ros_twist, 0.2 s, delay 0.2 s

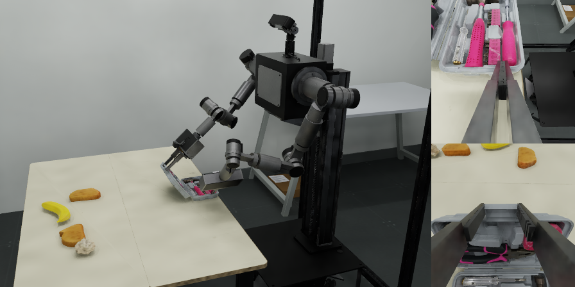R 543 -23 137, 75 0 -67, 0 -100 0, 38. L 372 78 36, 0 -71 -70, -100 1 0, 0. Camera 939 1679 872, -32 -88 -34, -94 34 0

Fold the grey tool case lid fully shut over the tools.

right_twist: {linear: {x: -0.053, y: 0.003, z: 0.032}, angular: {x: 0.00, y: -0.04, z: 0.00}}
right_gripper: {position: 0.028}
left_twist: {linear: {x: 0.000, y: 0.000, z: 0.000}, angular: {x: 0.00, y: 0.00, z: 0.00}}
left_gripper: {position: 0.000}
